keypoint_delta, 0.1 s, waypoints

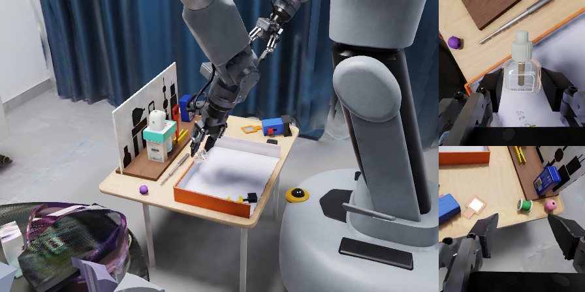R 99 545 1478, -57 73 -37, -75 -28 60, 60. L -62 657 1060, -34 93 16, 76 17 63, 43. Camera 756, -1 51 86, 100 1 0

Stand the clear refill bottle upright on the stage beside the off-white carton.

R500500500504500496497498502 L487520501430460532462465530
